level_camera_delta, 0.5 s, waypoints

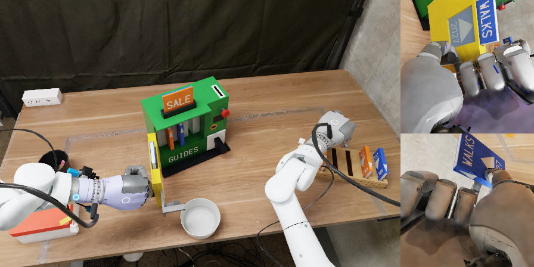R 416 720 616, 49 78 39, -74 61 -30, 9, tips -57 -151 226, -55 -168 227, -30 -142 132, -9 -145 129, 10 -152 121. L -160 713 423, 12 48 87, 99 0 -13, 0, tips -46 170 207, -49 176 211, -24 157 120, -4 160 116, 15 165 107. Camera 876, 0 77 64, 100 0 0

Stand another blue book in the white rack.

R431497502501467469491i500500500r500500500 L497505497499500501500t500499501i500500500r500500500l500500500
